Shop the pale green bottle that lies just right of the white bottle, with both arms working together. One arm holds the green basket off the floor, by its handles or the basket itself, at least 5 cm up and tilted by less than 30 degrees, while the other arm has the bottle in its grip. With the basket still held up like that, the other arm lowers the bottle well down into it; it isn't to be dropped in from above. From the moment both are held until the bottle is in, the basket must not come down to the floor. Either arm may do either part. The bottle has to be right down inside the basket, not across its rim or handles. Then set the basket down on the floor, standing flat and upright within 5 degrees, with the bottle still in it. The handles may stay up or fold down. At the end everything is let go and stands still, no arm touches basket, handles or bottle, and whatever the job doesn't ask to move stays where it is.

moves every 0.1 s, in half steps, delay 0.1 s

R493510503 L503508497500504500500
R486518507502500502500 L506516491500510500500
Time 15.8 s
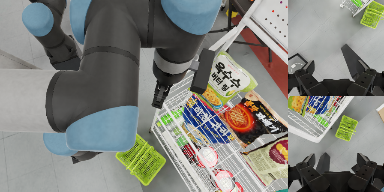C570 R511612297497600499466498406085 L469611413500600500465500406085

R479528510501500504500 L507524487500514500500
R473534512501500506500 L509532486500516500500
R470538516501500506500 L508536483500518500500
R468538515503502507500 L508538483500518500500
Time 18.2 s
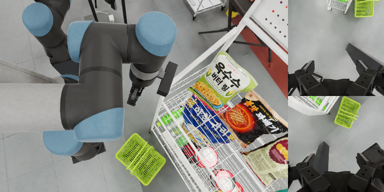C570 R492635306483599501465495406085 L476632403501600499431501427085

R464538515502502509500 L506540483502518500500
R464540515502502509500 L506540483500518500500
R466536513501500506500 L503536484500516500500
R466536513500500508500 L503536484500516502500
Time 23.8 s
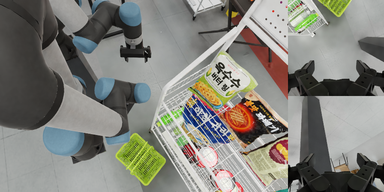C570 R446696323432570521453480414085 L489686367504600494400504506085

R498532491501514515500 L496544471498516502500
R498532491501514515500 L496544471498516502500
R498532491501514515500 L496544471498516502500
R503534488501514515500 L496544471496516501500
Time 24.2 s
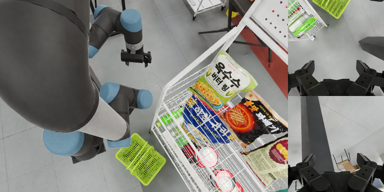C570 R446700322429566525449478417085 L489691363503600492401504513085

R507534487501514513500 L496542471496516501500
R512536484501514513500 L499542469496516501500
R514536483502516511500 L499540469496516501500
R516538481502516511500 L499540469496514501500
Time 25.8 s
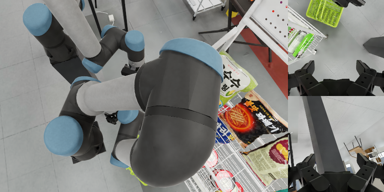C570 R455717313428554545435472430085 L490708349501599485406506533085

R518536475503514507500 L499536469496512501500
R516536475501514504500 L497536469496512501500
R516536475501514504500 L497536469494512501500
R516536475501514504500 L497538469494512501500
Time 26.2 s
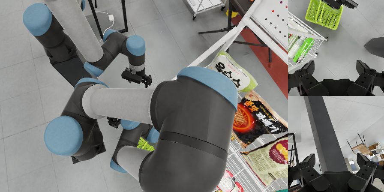C570 R457721310430552549431471433085 L491712345500598483408507538085

R516538475503516505500 L497538469494512501500
R514538474503516505500 L497538469494512501500
R513536476503514505500 L497536469496510501500
R510528482502512502500 L497528475496508501500
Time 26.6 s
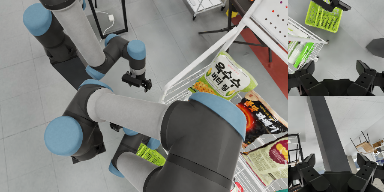C570 R459726307433550554428470438085 L491716341499598480409508542085

R508526483502510502500 L495528476498508500500
R508524483502510502500 L495526478496508499500
R508522483502510502500 L495526478496508499500
R508522483502510502500 L495526478496508501500
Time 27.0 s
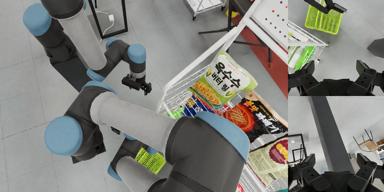C570 R461729305435550557425470441085 L491719338499598478411509545085

R507520485502508502500 L494526480498506502500
R505520487502508500500 L494524482498506502500
R505518489500508500500 L496522483498506502500
R505516489500506500500 L495520485
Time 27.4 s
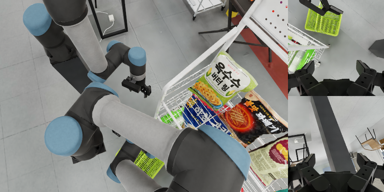C570 R462732303437549560423470444085 L490722336498597477412509547085

R504514491500506500500 L495518487
R502512490 L494516489498504500500
R502512492502504502500 L494516489
R501510494502504502500 L496514491498504500500
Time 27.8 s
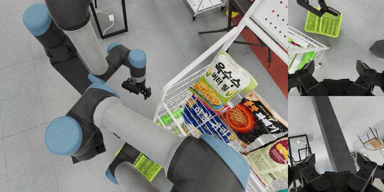C570 R463734302438549561422470446085 L490724334498597476413510548085

R501510494 L496514491
R501508496502504500500 L495512493
R501506496 L495512493498504502500
R499506496 L495510493
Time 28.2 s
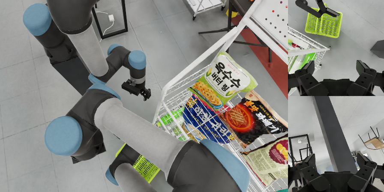C570 R463735301439549563421470447085 L490726333498597475413511549085

R499506496500504500500 L495510495
R499506496 L495508495
R499504496 L495508495
R500504498 L495508495
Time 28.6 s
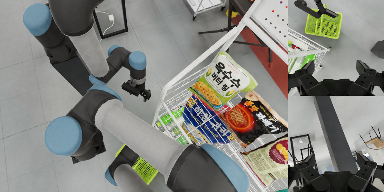C570 R464736300440549564420470448085 L490726332497597475414511550085

R500504498502502502500 L495510495500502500500
R500504498 L497510495
R500504498502504502500 L497510495500504502500
R498504498 L497510495
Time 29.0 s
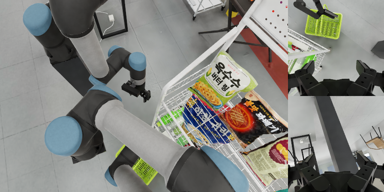C570 R464737300441549564420470449085 L490727331497597474414511550085

R498504498 L495508495
R498504498 L495508497
L494506499
L496504501
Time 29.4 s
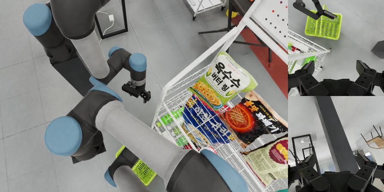C570 R464738299441549565419470450085 L490728330497597474415511551085

L496504501
L496504501
R498498502 L496504501
L496502501
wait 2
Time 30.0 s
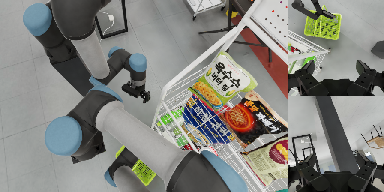C570 R464738299441548565419470450085 L489728330496597474415510551085

hold
R501508494500504500475 L499508494498502500460
R505516487498508500475 L497518485496504499460
R508524481498512500475 L497526477494506499460
R513530476498514500490 L498530471493508496490
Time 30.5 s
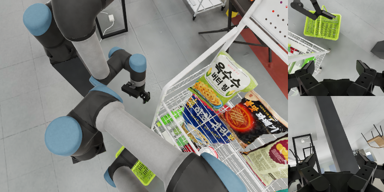C570 R464738299442548566419470450085 L489729330496596474415510552085

R514534472498516498487 L499532467493510496469
R513530476498514498500 L501528469493508496484
R514530474498514498500 L501530469495508497500
R514532474498514498500 L501532469494508499500
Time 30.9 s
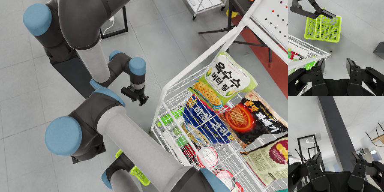C570 R466742296446549569416470456060 L488733327496596471417513555044

R514534474498516498500 L499534469494508499500
R514534472497516497500 L499536467492508498500
R514536472497516497500 L499536467493508496500
R512536472497516497500 L499536467493508496500
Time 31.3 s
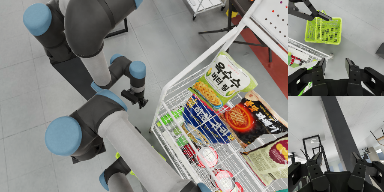C570 R467745293451549572413470462060 L488737323495595469419514557042

R512536472497516497500 L499536467493508496500
R512534474498516498500 L499534469495508497500
R512534474497516497500 L501534469495508497500
R512534474497516497500 L501534467495508497500
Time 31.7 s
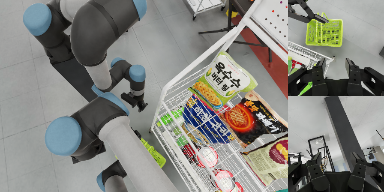C570 R468749290457550575410470468060 L487742320495594467421517559042

R512534474497516497500 L501536467493508496500
R512534472497516497500 L501536466493508494500
R512534472497516497500 L501536466493508494500
R512534472497518497500 L501536466493508494500
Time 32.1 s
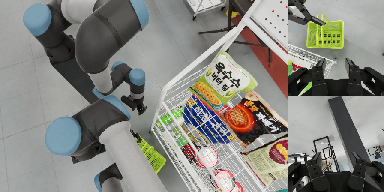C570 R470753287462552577408471474060 L487746316495594465424519562042

R512536472497518497500 L501536466493508494500
R509530475497514497500 L502530472493506496500
R509530475497514497500 L504530470493506494500
R509530475497514497500 L507530469493506494500
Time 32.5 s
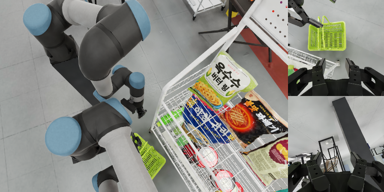C570 R471757284468553579406472481060 L487750312496593463426522564042

R510532474497516497500 L507530467492506492500
R510534474497518497500 L508532465492506492500
R510536472497518495500 L508532463492508492500
R510536472497518495500 L508532463492508492500
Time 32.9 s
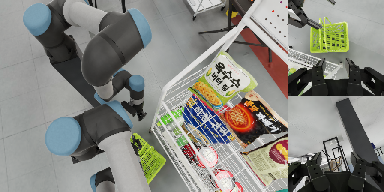C570 R472760282474554580405472487060 L487754309497592460428526565042

R510534472497518495500 L508530463492506492500
R508534471495518497500 L510530463490506490500
R508534471495518497500 L513530462490506490500
R508534471495518497500 L514530462490506488500
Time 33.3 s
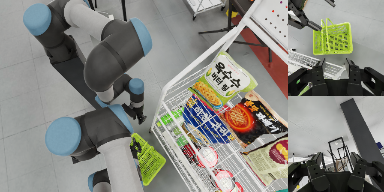C570 R473764278481555581404474495060 L488758304499590457431530566042

R508536471495518497500 L515530460490506488500
R508536471497520495500 L515530460490504488500
R510536472497520495500 L517530461490504488500
R510532474497518495500 L516526465492504490500
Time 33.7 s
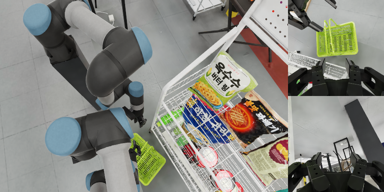C570 R474768275488557581403475503060 L490762300502589454434536566042

R510532474497518495500 L518524467492504488500
R510532474495516497500 L519524467492502488500
R508534473495518497500 L522526466493502486500
R508534473495518497500 L524528466495502487500
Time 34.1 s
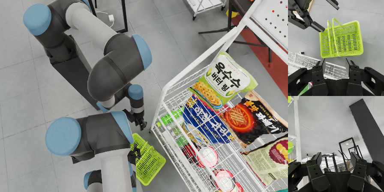C570 R475772272495558581403477510060 L491765296505587451437541566042

R508534473495518497500 L524528464495502487500
R508534471495518495500 L524528464495502487500
R508534473495518495500 L524528466495502487500
R508532473495518495500 L527528469495502487500
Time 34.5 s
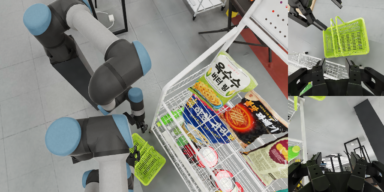C570 R476775270501559581404478517060 L493768292508586449439545566042

R508532473495516497500 L529528472497500487500
R508532473495516497500 L531528472499500487500
R508532473495516497500 L533528472499498487500
R508532475495516497500 L533528472501498488500
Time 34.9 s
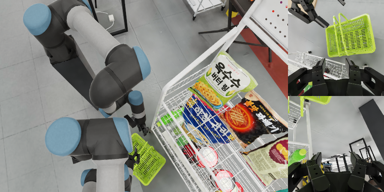C570 R476779267507560579405480524060 L496772289512584448442549565042

R508532475495516497500 L534528475501498488500
R508530475495516497500 L534528475501498488500
R507528477497514497500 L532526476501498488500
R507526477497514497500 L533528479503498488500
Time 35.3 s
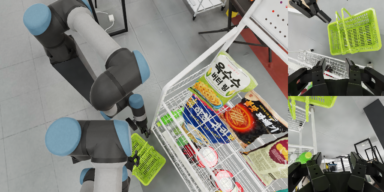C570 R477783264514562577407482531060 L500776285517584448445552565042

R507526477497512497500 L535528481505498489500
R507526477495512497500 L536528483505496489500
R507526477495512497500 L538530484506496489500
R507526477495512497500 L538530484506496489500
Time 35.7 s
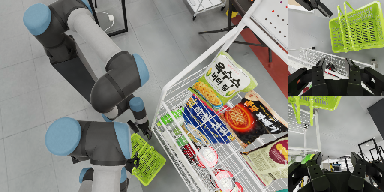C570 R478785262518563576408483536060 L504779283521584449446553566042

R507526477495512497500 L538530484508496490500
R507526479495512497500 L538530484508496490500
R507526479494512499500 L536528485508496490500
R506524481494510499500 L538528488508496490500
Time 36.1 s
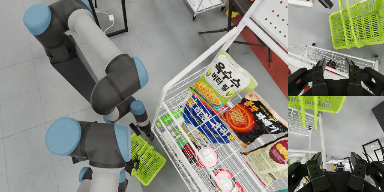C570 R479788259523564574410485541060 L508783281526584452448553566042

R506524481494510499500 L539528490510496490500
R506524481496510499500 L541528493512494490500
R506524481497510497500 L543528493514494491500
R507524479497510497500 L543528493514494491500
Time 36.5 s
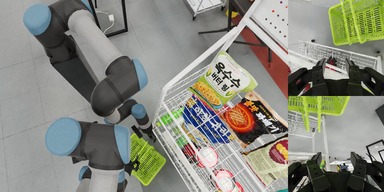C570 R479791257526565572412486545060 L513786280530585457449553568042

R507524479497510497500 L543528493516494491500
R507522479494510499500 L542528495516494491500
R506522481494510499500 L544528497516494491500
R506522481494510499500 L545526500518494492500
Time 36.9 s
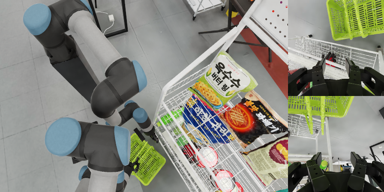C570 R480793255529566570413488548060 L517790279534587463449550570042

R506522481494510499500 L545526500520494492500
R506522481496510499500 L547526502522494493500
R506522481496510499500 L547526502522494493500
R506518483496508499500 L538520502518496492500
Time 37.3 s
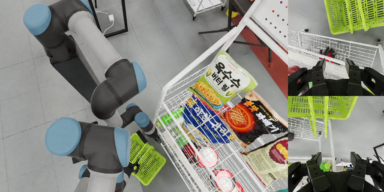C570 R481796253532567567415489552060 L523793279537588471448545573042

R504518482496508499500 L540518505520496492500
R504518482497508497500 L539516507522496493500
R504520482495510497500 L543518508526496493500
R506522483495510497500 L545518510528496492500
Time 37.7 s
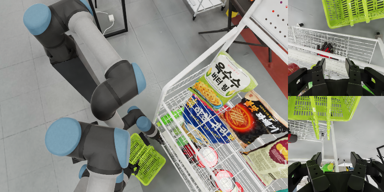C570 R481798252535567565417490554060 L527796280540589479448541575042

R505518485496508499500 L537514508522496493500
R505518485496508499500 L539510511524496493500
R506518483496508499500 L540508513526496493500
R504520482496508499500 L542508513530496494500
